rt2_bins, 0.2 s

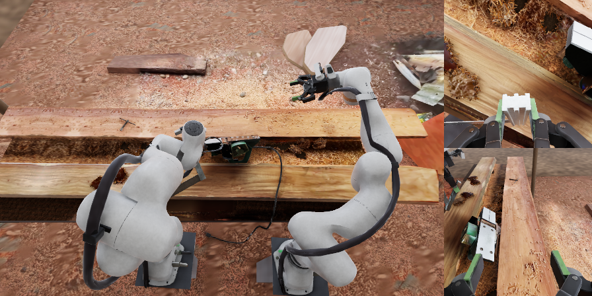R 725 -266 305, -4 93 -36, 100 5 1, 85. L 397 193 168, 13 11 -99, 58 -82 -1, 29. Camera -125 41 1246, 48 1 -88, 6 -100 1

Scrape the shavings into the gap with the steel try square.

0 128 128 128 128 128 128 1 126 127 128 128 129 130 255
